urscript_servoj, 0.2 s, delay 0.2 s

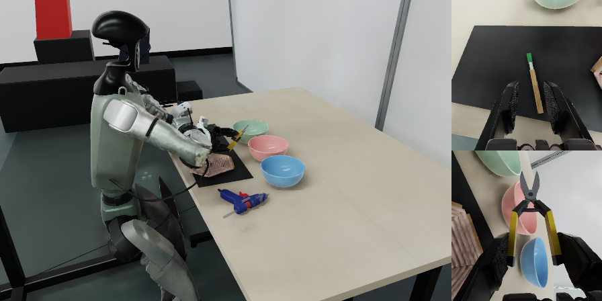R joints -66 -34 74 -31 60 73 -72, 318 -13 96, 94 22 -25, 31 -30 90, 56. L joints -22 70 -54 -55 -85 6 91, 220 167 52, 73 23 -65, 19 -97 -13, 30. Camera 7 -1029 628, 24 85 -47, 96 -28 -1
servoj([-1.1536, -0.5880, 1.2850, -0.5447, 1.0439, 1.2678, -1.2540]) # right
rq_move(81) # right
servoj([-0.3848, 1.2169, -0.9434, -0.9569, -1.4830, 0.1057, 1.5835]) # left
rq_move(161) # left

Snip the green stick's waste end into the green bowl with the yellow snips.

servoj([-1.1536, -0.5881, 1.2838, -0.5447, 1.0440, 1.2678, -1.2540]) # right
rq_move(90) # right
servoj([-0.0314, 0.8846, -0.6133, -0.9850, -1.3230, 0.3777, 1.6089]) # left
rq_move(160) # left
